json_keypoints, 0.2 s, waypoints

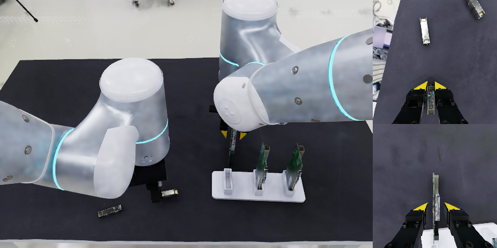R 644 -116 58, 0 0 -100, -21 -98 0, 32. L 494 90 22, 0 0 -100, 99 15 0, 13. Camera 110 12 696, 67 0 -74, -4 -100 -3
{"right": {"points": [643.9, -116.4, 178.5, 649.9, -90.5, 58.5, 639.0, -141.8, 58.4]}, "left": {"points": [494.4, 89.5, 142.4, 510.5, 92.1, 22.4, 478.2, 87.2, 22.4]}}

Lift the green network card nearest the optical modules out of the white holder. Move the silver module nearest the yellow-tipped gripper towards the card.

{"right": {"points": [642.7, -118.3, 153.8, 648.0, -95.0, 33.7, 637.6, -142.6, 33.9]}, "left": {"points": [494.3, 88.9, 136.5, 503.4, 90.2, 16.5, 483.7, 87.2, 16.6]}}
